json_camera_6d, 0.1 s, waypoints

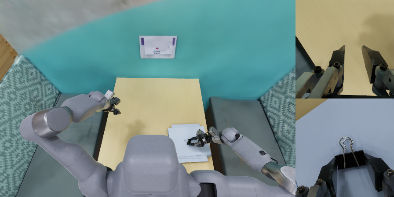R 306 313 1178, -62 31 72, 38 -68 62, 41. L -205 98 1148, 24 29 93, 80 49 -36, 25. Camera 1198, -2 -56 -83
{"right": {"position": [0.306, 0.313, 1.178], "rotation": [-0.687, -0.658, -0.306, 0.379, -0.685, 0.622], "gripper": 0.041}, "left": {"position": [-0.205, 0.098, 1.148], "rotation": [0.556, -0.823, 0.118, 0.796, 0.486, -0.360], "gripper": 0.025}}

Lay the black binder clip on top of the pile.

{"right": {"position": [0.306, 0.314, 1.180], "rotation": [-0.686, -0.661, -0.304, 0.382, -0.683, 0.623], "gripper": 0.030}, "left": {"position": [-0.205, 0.098, 1.147], "rotation": [0.554, -0.824, 0.117, 0.797, 0.484, -0.362], "gripper": 0.026}}
